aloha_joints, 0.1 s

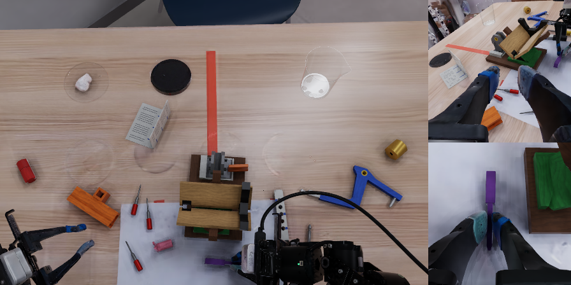R joints 17 34 -68 60 1 30 22, 182 -35 16, 8 80 -60, 100 -10 0, 4. L joints -2 -58 49 57 -6 -23 -73, 219 190 151, 47 -88 -11, -88 -45 -18, 19. Camera 125 2 814, 33 -1 -94, -3 -100 0
[-0.036, -1.005, 0.859, 0.990, -0.106, -0.409, -1.279, 0.20, 0.302, 0.594, -1.193, 1.042, 0.011, 0.525, 0.388, 0.05]

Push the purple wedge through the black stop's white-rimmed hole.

[-0.059, -0.984, 0.858, 0.979, -0.017, -0.272, -1.315, 0.20, 0.273, 0.701, -1.132, 1.268, 0.156, 0.585, 0.217, 0.00]
